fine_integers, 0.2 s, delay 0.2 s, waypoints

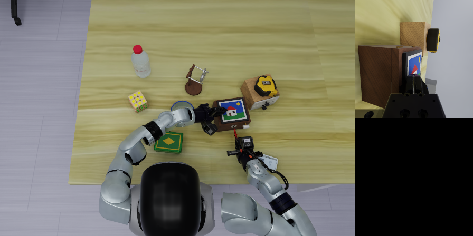R 240 -204 60, 82 16 -55, -20 98 0, 5. L 335 -154 86, 33 -88 -33, 11 -31 94, 0. Camera -32 7 975, 35 0 -94, 4 -100 2
24019,-20370,5986,-2145,21504,1116,486,33493,-15394,8555,18846,3389,2449,0

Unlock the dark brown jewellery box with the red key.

24260,-20373,5960,-2109,21518,1177,0,33309,-15052,7430,19204,3503,2350,0
